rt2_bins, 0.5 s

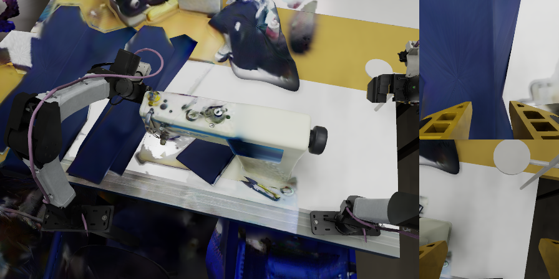R 271 -457 320, 47 -1 -88, -1 -100 1, 94. L 414 244 80, 43 -13 -90, -28 -96 0, 37. Camera -154 -18 955, 42 2 -91, 2 -100 -1

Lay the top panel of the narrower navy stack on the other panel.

0 128 128 128 128 128 128 0 106 183 188 127 126 139 28
